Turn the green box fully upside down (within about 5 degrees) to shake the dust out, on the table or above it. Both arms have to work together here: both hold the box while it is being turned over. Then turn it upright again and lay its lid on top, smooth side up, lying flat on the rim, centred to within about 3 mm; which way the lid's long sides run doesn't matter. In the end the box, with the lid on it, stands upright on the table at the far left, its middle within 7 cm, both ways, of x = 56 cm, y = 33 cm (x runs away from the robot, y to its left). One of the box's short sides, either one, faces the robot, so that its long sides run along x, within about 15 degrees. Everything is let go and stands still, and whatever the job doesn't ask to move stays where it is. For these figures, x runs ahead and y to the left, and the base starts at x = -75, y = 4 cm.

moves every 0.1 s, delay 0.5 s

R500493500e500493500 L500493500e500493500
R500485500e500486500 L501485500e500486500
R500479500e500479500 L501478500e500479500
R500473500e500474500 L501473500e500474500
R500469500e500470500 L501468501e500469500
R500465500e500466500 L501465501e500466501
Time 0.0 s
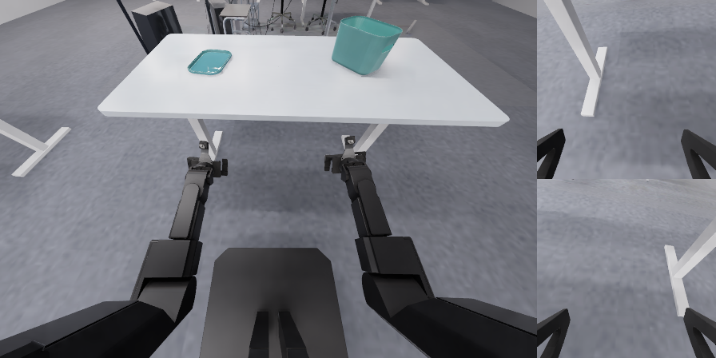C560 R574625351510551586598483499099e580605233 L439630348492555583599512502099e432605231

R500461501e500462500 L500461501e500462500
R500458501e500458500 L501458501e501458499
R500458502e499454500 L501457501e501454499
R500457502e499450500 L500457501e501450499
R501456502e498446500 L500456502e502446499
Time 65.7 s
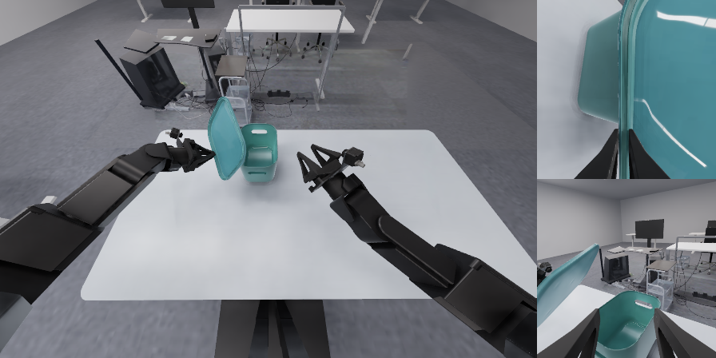C560 R524575316444487582582504557047e614589234 L457605339568548556552415509008e389573245

R486495500505498501500 L532485509504494483492
R489498501503499500500 L516491508502495489492
R490498501502498501500 L508494506501496493492
R492498502 L500495504501498496492
R494499503 L496497504
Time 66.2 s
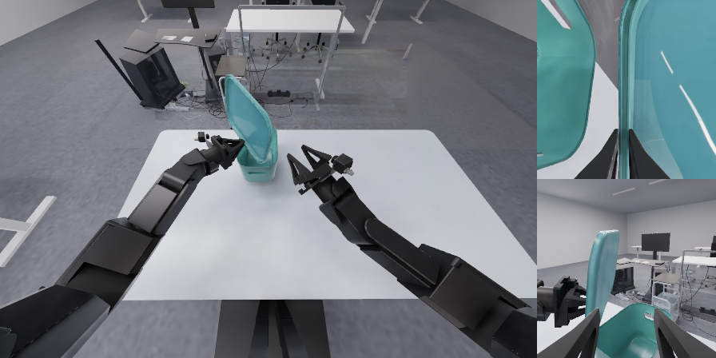C560 R517573314442479578580501560047e610592235 L485594343570510570512401502008e408593243

R494499502 L494497504
R495499502 L495496503
R494499502 L496495503
R496499502 L496495503
R498499501 L497496502
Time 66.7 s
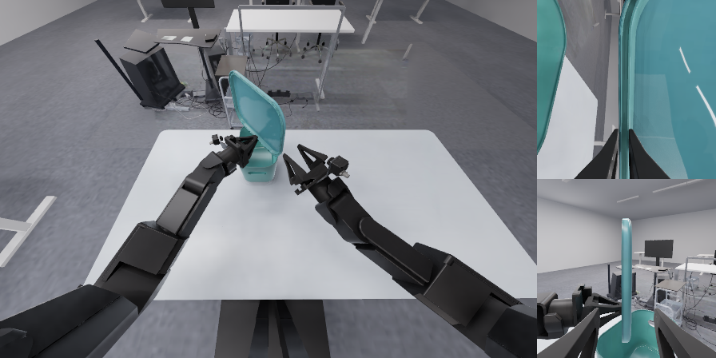C560 R515573314441476577579500561047e608592236 L491592345568501573501400500008e418598243

L498497501
L499497501
L499498501
hold
hold
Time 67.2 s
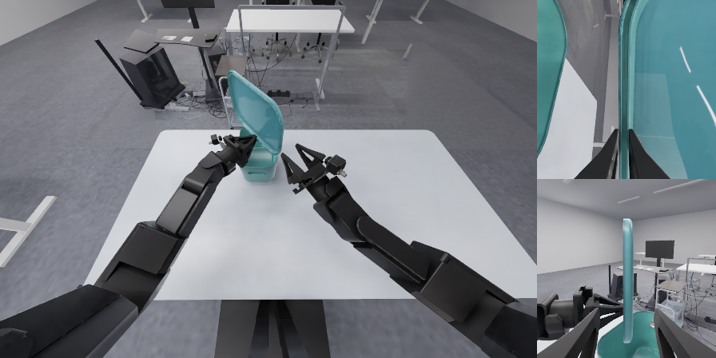C560 R514573314441475577579500561047e607593238 L490592345567500574500400500008e418598243

R496499505
R492499509
R488496516500501499500
R486496519
R487495517
R490497513
R494500508
R497499505
R499500502500500500460
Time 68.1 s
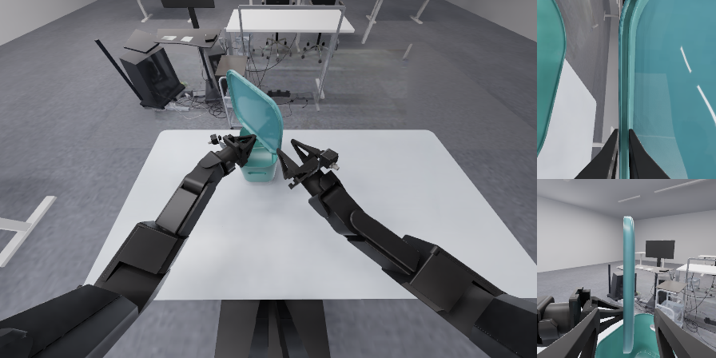C560 R510571319440476577579498561047e604594242 L490592345567500574500400500008e418598243

R499500501500500500460
R499500500500500500468
R500499500500500500488
R500500500500500500490
R500499500500500500490
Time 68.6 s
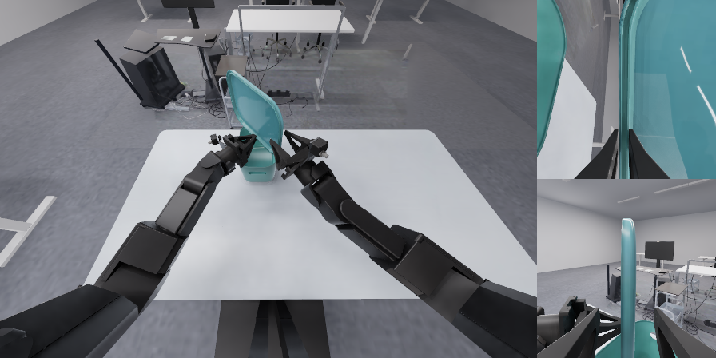C560 R507570323441476577579498561033e600595246 L490592345567500574500400500008e418598243

R500500500500500500490
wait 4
L500499500500500501524
L500499500500500501524
L501499499500500500520
R500498500
R500498500
R500498500
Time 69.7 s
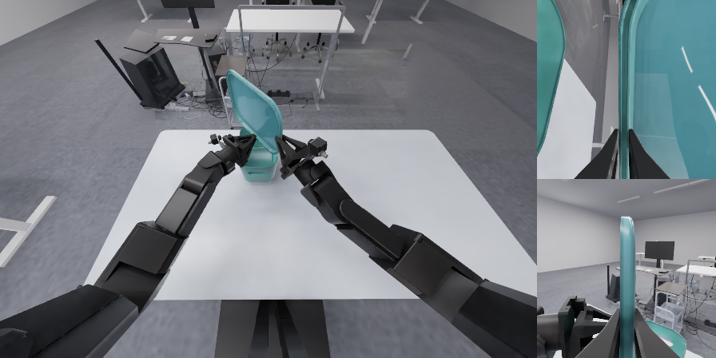C560 R507571323441476577579498561011e600595247 L490592345567500574500400500012e418598243

R500498500
L495499493
R500498500 L489499487
R499500500501501498490 L471500476500501502500
R498502501501501496490 L456503470499502505500
R494508503503503488490 L442502482498505512514
R491514505506506481490 L437500496497509517514e452466494
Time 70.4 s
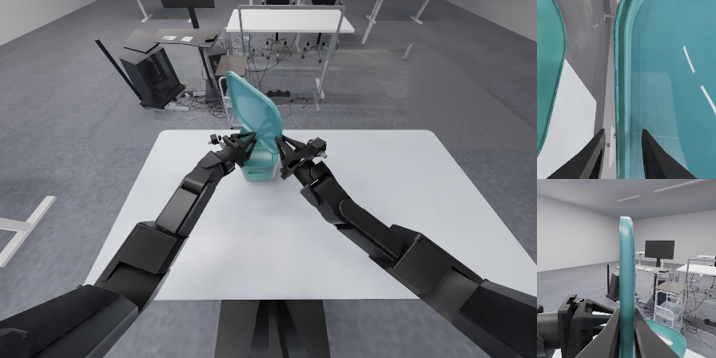C560 R507571323441476577579498561011e599595247 L490591345567500574500400500031e416597241

R488518506506506479490 L434496508498509520519e456463506
R487521505505506478490 L435495514498507519512
R488520506506506477490 L445503514497507518516
R488520507507507477490 L452506515496506517510
R487520507506507477490 L467505516496505514513
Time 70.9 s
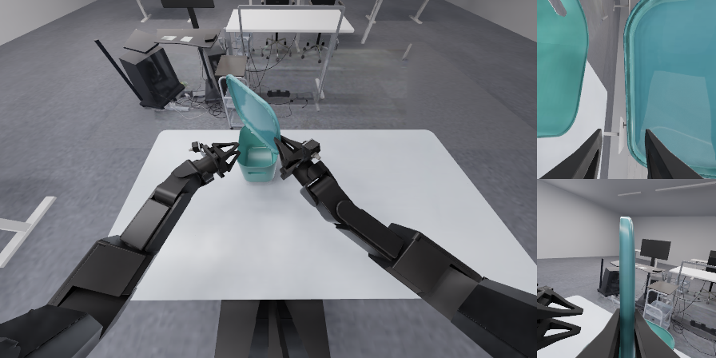C560 R505573325441481579581480555011e599595249 L471595334575513565513401505043e402589234

R487521507505507477490 L477506514497504513509
R487520506506506477490 L484506513497504511512e496489518
R488521507507507476490 L486507513496504510508e498490518
R487522507507507476490 L487504515497504509512
R486522507506506476490 L487504515497504510509
